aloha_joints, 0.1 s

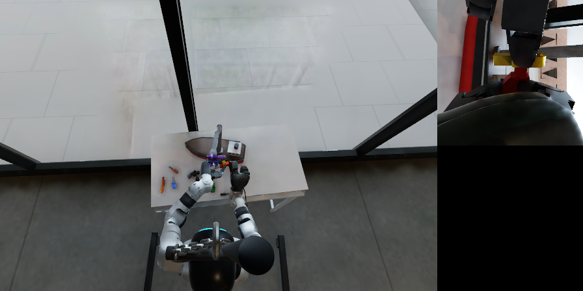R joints -28 -3 16 43 -60 7 -76, 386 -88 116, 90 34 -26, 29 -2 96, 16, tips -28 74 130, -23 92 128, -57 44 58. L joints -46 13 -35 14 -48 40 50, 372 -46 135, 36 -92 -14, 90 39 -20, 20, tips 22 64 121, 22 87 124, 50 34 46. Camera 26 -8 1100, 42 -2 -91, -2 -100 1
[-0.796, 0.223, -0.607, 0.247, -0.838, 0.704, 0.869, 0.21, 0.022, 0.064, 0.121, 0.022, 0.087, 0.124, 0.050, 0.034, 0.046, -0.487, -0.053, 0.282, 0.756, -1.046, 0.124, -1.322, 0.17, -0.028, 0.074, 0.130, -0.023, 0.092, 0.128, -0.057, 0.044, 0.058]

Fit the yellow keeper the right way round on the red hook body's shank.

[-0.812, 0.205, -0.616, 0.279, -0.825, 0.690, 0.864, 0.00, 0.022, 0.064, 0.121, 0.022, 0.087, 0.124, 0.050, 0.034, 0.046, -0.487, -0.053, 0.282, 0.756, -1.046, 0.124, -1.322, 0.00, -0.028, 0.074, 0.130, -0.024, 0.092, 0.128, -0.057, 0.044, 0.058]
